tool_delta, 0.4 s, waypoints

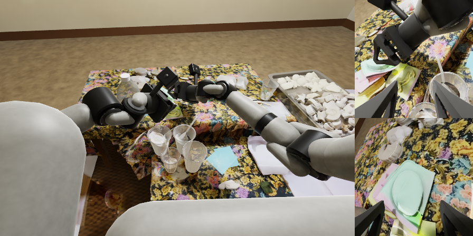R -1 460 584, -64 49 59, 75 55 35, 66. L -22 372 427, 53 53 66, 65 25 -72, 42. Base. Camera 631, 1 72 69, 100 -1 0

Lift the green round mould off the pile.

R491494536500500499501 L499501500500500500500 B500500500
